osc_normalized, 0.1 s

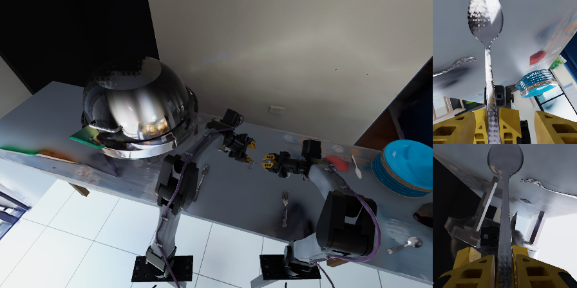R 351 -164 166, 45 77 -44, -88 30 -38, 12. L 385 -107 178, 2 -75 -66, 86 -33 39, 43. Camera -115 68 850, 63 -3 -77, -2 -100 3

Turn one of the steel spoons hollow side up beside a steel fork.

[0.003, 0.001, -0.010, -0.005, 0.002, -0.006, 1.00, 0.000, 0.000, 0.000, 0.000, 0.000, 0.000, 0.07]
